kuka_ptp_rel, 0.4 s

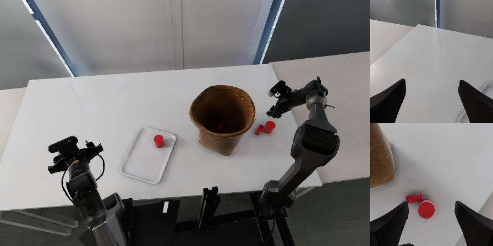R joints -24 99 -73 26 60 -80, 369 -389 159, 34 24 -91, 66 -75 5, 72. L joints 27 28 -34 2 43 -2, 172 393 280, 75 44 -50, 46 -88 -10, 79. Camera -182 21 972, 53 -1 -85, -6 -100 -2

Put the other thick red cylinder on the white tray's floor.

R: PTP_REL {A1 -2.97, A2 4.11, A3 3.27, A4 1.28, A5 -1.26, A6 -9.23}
R: GRIP(72.6)
L: GRIP(80.0)
